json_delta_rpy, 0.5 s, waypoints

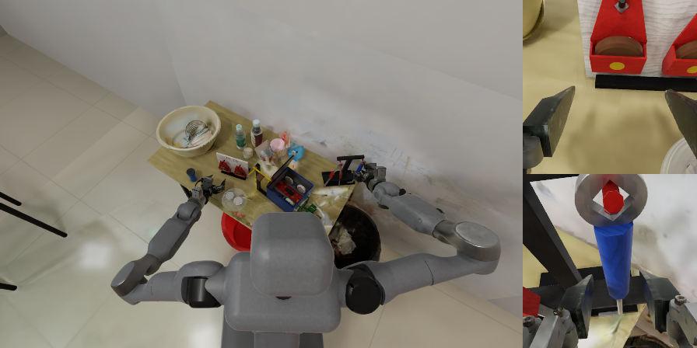R 594 -416 151, 74 6 -67, 9 -100 1, 43. L 586 304 78, 86 -29 -42, -32 -95 0, 76. Camera -101 48 1292, 51 2 -86, 2 -100 -1

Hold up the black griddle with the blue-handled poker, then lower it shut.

{"right": {"position": {"x": 8.5, "y": 0.1, "z": -6.4}, "rotation": {"roll": 0.0, "pitch": -0.1, "yaw": 0.0}, "grip": 0.47}, "left": {"position": {"x": -0.1, "y": -0.1, "z": -0.3}}}
